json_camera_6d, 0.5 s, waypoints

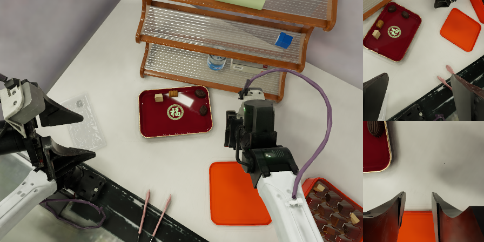R 157 36 680, -2 -31 95, 100 1 3, 35. L -193 27 451, 84 -19 51, 46 76 -46, 86. Camera 761, 0 -27 -96
{"right": {"position": [0.157, 0.036, 0.680], "rotation": [0.014, -0.950, -0.313, 1.000, 0.005, 0.028], "gripper": 0.035}, "left": {"position": [-0.193, 0.027, 0.451], "rotation": [0.298, -0.623, -0.723, 0.459, 0.758, -0.464], "gripper": 0.086}}

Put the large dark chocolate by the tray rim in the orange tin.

{"right": {"position": [0.095, -0.033, 0.700], "rotation": [0.066, -0.907, -0.417, 0.997, 0.078, -0.012], "gripper": 0.035}, "left": {"position": [-0.193, 0.027, 0.451], "rotation": [0.299, -0.622, -0.724, 0.459, 0.758, -0.463], "gripper": 0.086}}
